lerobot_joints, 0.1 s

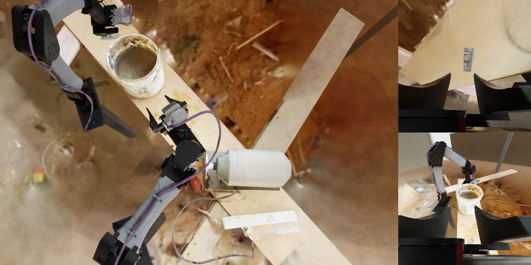R joints 34 105 83 32 -71 11, 291 87 324, -27 96 6, 96 27 -2, 62. L joints 54 98 67 -49 4 71, 177 587 56, 15 10 -98, -30 -94 -14, 59. Camera 325 -154 1006, 7 17 -98, 93 -36 0
{"right_j1.pos": 34.3, "right_j2.pos": 104.9, "right_j3.pos": 83.2, "right_j4.pos": 32.3, "right_j5.pos": -70.7, "right_j6.pos": 11.4, "right_grip.pos": 71, "left_j1.pos": 53.6, "left_j2.pos": 97.8, "left_j3.pos": 66.8, "left_j4.pos": -49.1, "left_j5.pos": 3.9, "left_j6.pos": 71.2, "left_grip.pos": 68}

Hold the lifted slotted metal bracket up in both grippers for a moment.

{"right_j1.pos": 34.3, "right_j2.pos": 104.9, "right_j3.pos": 83.2, "right_j4.pos": 32.3, "right_j5.pos": -70.7, "right_j6.pos": 11.4, "right_grip.pos": 72, "left_j1.pos": 53.7, "left_j2.pos": 94.7, "left_j3.pos": 67.2, "left_j4.pos": -49.5, "left_j5.pos": 3.5, "left_j6.pos": 70.8, "left_grip.pos": 69}
